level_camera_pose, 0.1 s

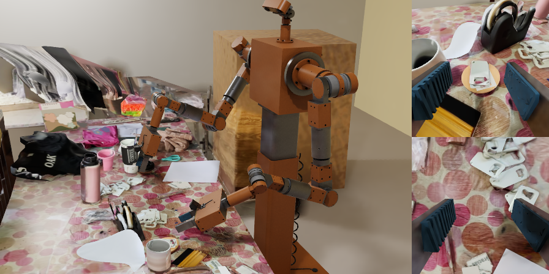R -273 794 1818, -33 93 -18, -33 7 94, 62. L -80 802 1366, -87 49 8, 9 1 100, 56. Camera 904, 0 34 94, 100 0 0
R432698705467593482467507594062 L480701591413549508509501600056

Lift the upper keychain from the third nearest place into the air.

R428709715462592493489503599063 L480701592414550508509500600056
